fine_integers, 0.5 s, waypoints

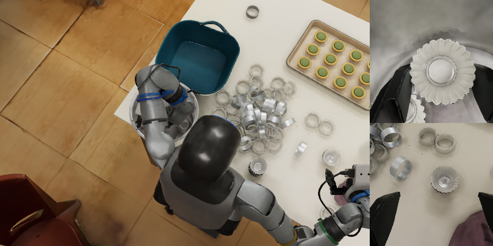R 220 -343 119, 67 41 -62, 47 -88 -7, 82. L 117 263 26, -12 61 -79, 98 20 0, 53. Camera -187 -41 1183, 29 15 -94, 47 -88 0
21972,-34291,11852,-25362,-5941,-12009,8180,11684,26299,2588,-16245,-19871,-5623,5310

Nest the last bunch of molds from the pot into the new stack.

21973,-34292,11857,-25364,-5944,-12011,8180,11486,24649,5584,-15224,-21749,-5805,1252
